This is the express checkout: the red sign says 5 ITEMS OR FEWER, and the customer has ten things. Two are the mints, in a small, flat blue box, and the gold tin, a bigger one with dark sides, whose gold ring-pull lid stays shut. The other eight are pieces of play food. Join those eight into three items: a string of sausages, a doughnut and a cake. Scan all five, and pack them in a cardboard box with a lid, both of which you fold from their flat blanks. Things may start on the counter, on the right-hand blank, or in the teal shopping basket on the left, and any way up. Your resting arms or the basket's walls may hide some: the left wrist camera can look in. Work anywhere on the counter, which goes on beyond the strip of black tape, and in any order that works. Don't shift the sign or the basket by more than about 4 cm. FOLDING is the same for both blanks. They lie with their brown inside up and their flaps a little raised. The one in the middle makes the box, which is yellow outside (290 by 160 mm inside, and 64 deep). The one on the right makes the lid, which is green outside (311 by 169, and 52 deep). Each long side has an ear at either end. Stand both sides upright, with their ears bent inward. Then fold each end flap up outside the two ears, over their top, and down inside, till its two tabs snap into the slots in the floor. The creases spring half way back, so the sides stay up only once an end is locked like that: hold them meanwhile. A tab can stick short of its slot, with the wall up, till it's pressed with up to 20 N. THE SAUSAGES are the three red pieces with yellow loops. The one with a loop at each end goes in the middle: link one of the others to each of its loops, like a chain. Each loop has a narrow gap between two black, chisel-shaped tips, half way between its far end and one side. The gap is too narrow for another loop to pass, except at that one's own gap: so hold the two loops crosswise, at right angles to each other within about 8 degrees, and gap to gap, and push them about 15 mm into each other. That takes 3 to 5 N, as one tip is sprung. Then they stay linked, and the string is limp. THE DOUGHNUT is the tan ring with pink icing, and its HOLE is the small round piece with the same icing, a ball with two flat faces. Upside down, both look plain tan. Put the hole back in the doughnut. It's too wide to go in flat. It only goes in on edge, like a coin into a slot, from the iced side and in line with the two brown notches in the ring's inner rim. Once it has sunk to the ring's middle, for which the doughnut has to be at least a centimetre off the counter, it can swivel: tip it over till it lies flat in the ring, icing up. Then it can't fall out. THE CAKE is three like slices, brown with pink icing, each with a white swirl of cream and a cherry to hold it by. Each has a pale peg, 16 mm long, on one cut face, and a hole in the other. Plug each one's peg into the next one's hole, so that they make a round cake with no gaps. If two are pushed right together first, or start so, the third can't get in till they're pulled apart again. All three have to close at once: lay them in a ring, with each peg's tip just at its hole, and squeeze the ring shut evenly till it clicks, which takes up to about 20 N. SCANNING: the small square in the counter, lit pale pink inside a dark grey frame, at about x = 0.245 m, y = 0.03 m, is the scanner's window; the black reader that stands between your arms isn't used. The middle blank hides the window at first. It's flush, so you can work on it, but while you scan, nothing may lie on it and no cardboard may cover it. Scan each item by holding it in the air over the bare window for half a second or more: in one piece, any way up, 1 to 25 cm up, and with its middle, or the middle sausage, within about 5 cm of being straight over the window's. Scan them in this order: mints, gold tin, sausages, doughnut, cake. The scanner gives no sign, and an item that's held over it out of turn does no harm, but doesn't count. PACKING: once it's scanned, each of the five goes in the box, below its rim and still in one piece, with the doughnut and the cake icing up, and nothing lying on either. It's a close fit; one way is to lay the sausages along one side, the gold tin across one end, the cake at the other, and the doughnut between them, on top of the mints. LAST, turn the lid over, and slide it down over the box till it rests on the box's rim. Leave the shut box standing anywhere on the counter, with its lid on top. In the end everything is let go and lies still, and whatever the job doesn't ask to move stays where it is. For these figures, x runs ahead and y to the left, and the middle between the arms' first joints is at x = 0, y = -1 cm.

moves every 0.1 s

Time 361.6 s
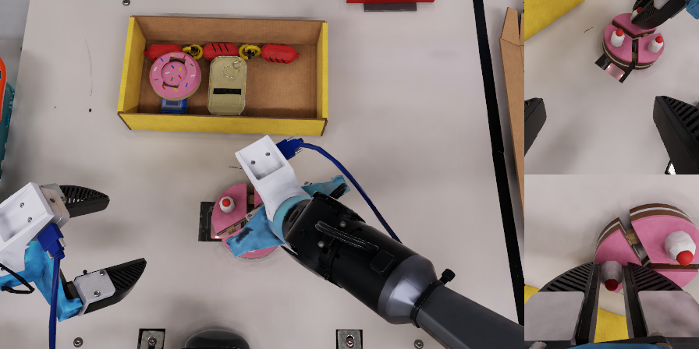C574 R503662283482594530414500448020 L454645270568567531555482419095

R493500497
R493500497
R494500498
R494500498499499501519
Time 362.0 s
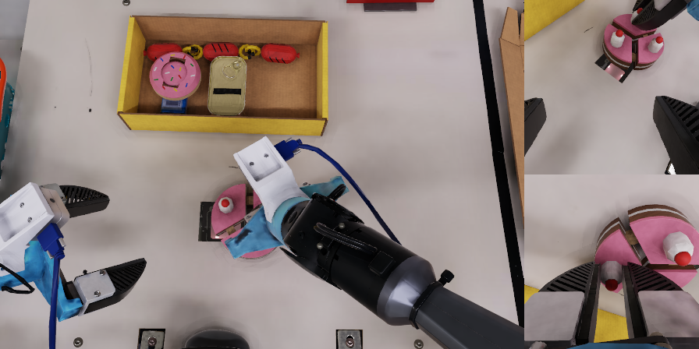C574 R502662282482594530415500448021 L454645270568567531555482419095

R494500499499499501519
R495500499499500501515
R495499499
R495499499
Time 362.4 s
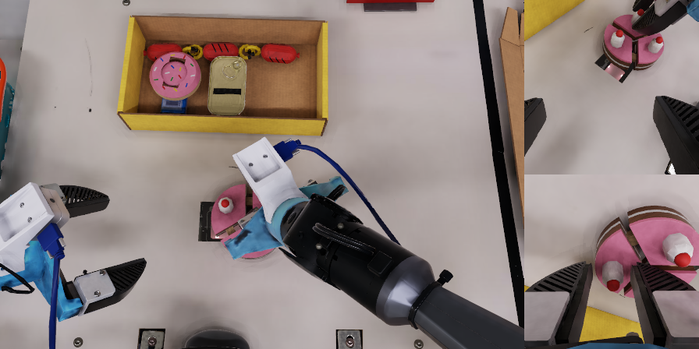C574 R502662282482594529415500447037 L454645270568567531555482419095

R495499500
R495499500
R500477500
R504455500500502502500
R525452503502507503500
R544456508505512505500
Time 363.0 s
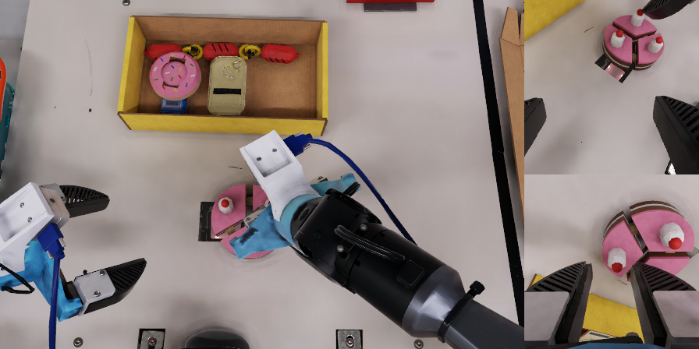C574 R506653282482593531413499451038 L454645270568567531555482419095

R559468510506515505500
R567477507505516504500
R568480507505516503500 L514503502491505506500
R566479507506515503500 L529506503482509513500
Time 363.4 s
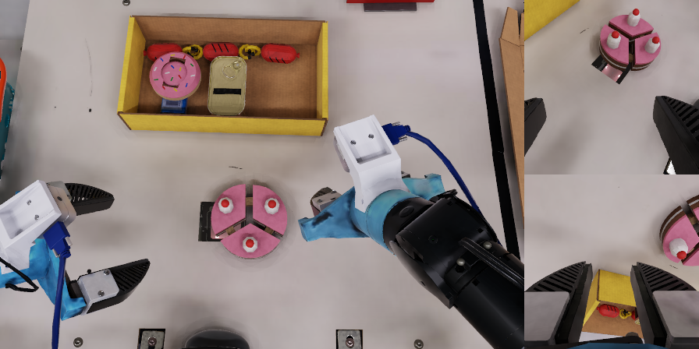C574 R528647285485591540405499468038 L457644270567570525552481417095

R565478507507515502500 L542510506478509521500
R565478506508515502500 L546515507479507527500
R566477506508515501500 L551517509488504531500
R565477506509515500500 L554518511496502532500
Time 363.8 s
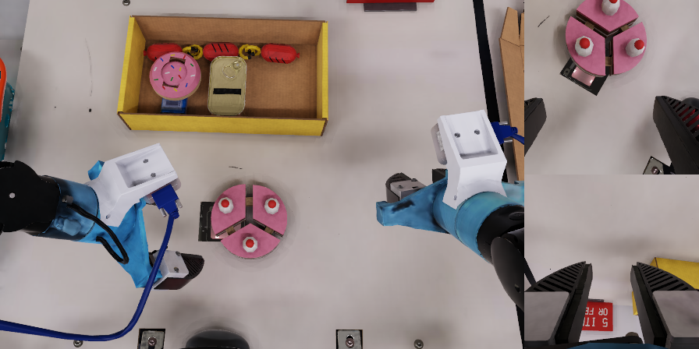C574 R551641287493587549401500486038 L474648272545589501548477415095

R541482505506509500500 L557518513508500526500
R518488503504504501500 L558517515516499520500
R503491502 L538512512514499511500
R499492502 L519506510508498505500
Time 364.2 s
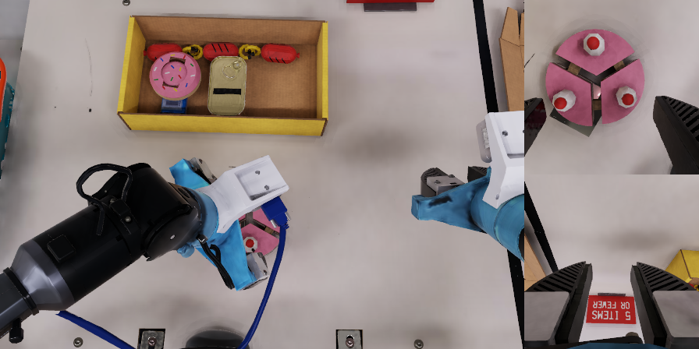C574 R559640288496586551400500492038 L491653274525596511549498413095

R499492502 L504503508504499501500
R499492502 L501502506
R499491502 L501502505
R499491503 L500502504
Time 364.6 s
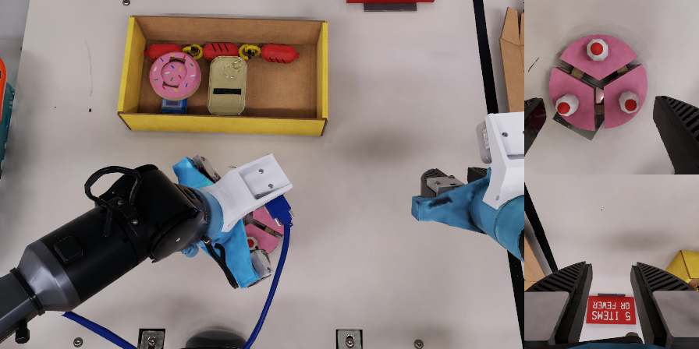C574 R559640287496586551400500492038 L491653275525596513550499413095

R499491503 L500502504
R499491503 L500502504
R499491503 L500502504
R499491503 L500502504
R499492503 L500502504
R499493503 L500502503
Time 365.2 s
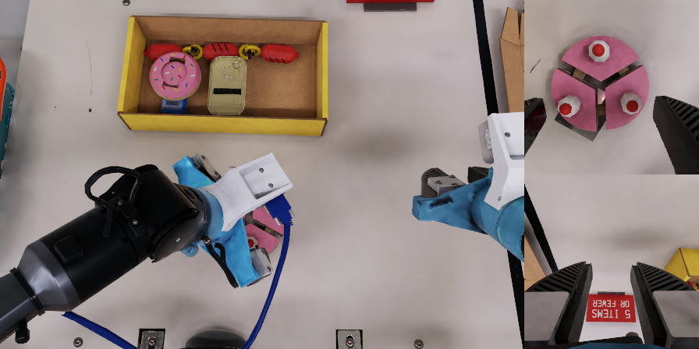C574 R558639288495585552400499492038 L491653275525596514549500413095

R500494502 L500502502
R500496501 L500502501
R500498501 L499502500
R500498501
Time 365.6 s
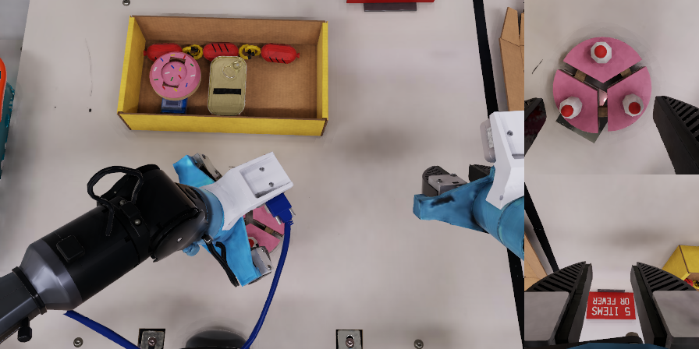C574 R558638288495585553400499492038 L491653276525596515550501413095

R500498501
R500498501
R500498501
R500498501
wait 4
L499501499495498507500
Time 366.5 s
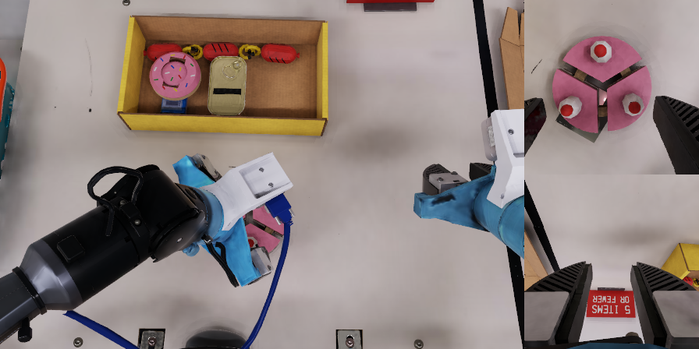C574 R558638288495584554400499492038 L491654276524596514550500413095

L497502498491496514500
L497509498492496512500
L497516497496498508500
L499522497498500503500
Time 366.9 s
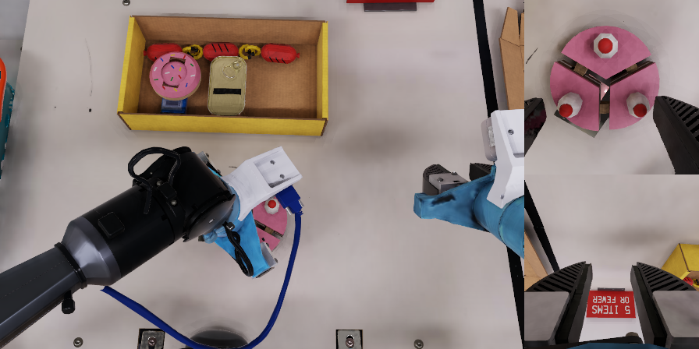C574 R558638288495584553400499492038 L490657276512599508553500415095

L501524497
L502516498
L502508499
L502503498
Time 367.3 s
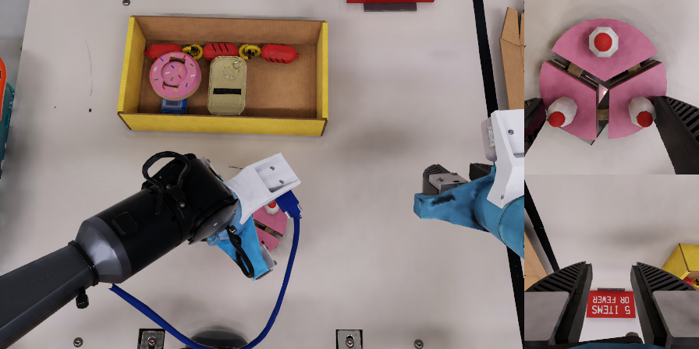C574 R558638288495584553400499492038 L490661276512599508553500415095

L502503499
L502503499500500500460
L502503499500500500460
L501503499500500500460
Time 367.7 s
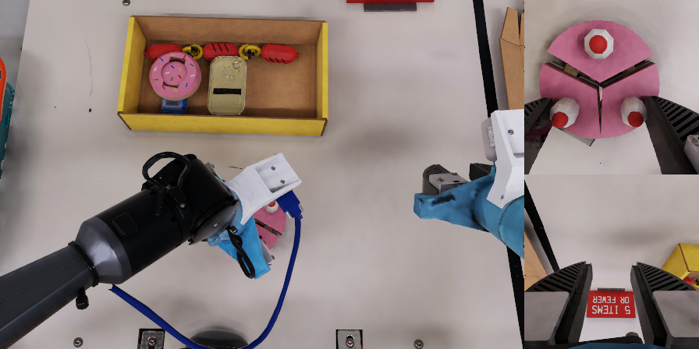C574 R558638288495584553400499492038 L490661276512599508553500415079

L500504499500500500460
L500504499500500500460
L500504499500501501460
L500504499
L500504498
